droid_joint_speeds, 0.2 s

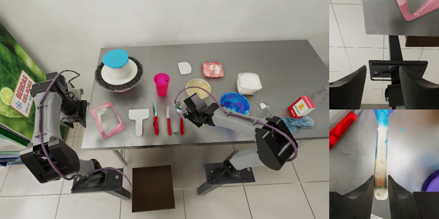R joints 37 79 44 -29 14 -17, 254 -184 64, 49 6 -87, 68 -65 34, 20. L joints 16 79 75 -80 2 15, 201 372 180, 13 0 -99, 2 -100 0, 50. Camera -169 12 890, 51 -3 -86, -6 -100 0

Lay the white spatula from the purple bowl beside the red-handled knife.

[0.06, 0.02, -0.09, 0.07, 0.01, 0.76, 1.00, 0.00, 0.00, 0.00, 0.00, 0.00, 0.00, 0.43]
